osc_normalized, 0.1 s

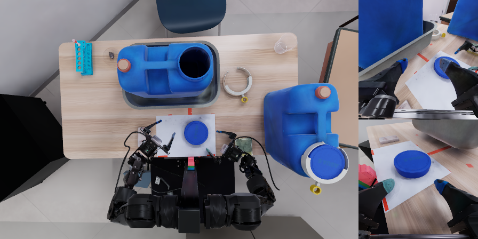R 168 -106 28, 50 79 -35, 85 -53 1, 93. L 245 101 156, 70 -66 -27, -70 -71 -6, 74. Camera 304 0 1214, -2 5 -100, -3 -100 -4

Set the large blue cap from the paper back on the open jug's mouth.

[0.000, 0.000, 0.000, 0.000, 0.000, 0.000, -1.00, -0.022, -0.009, -0.037, 0.004, 0.026, -0.015, -0.57]
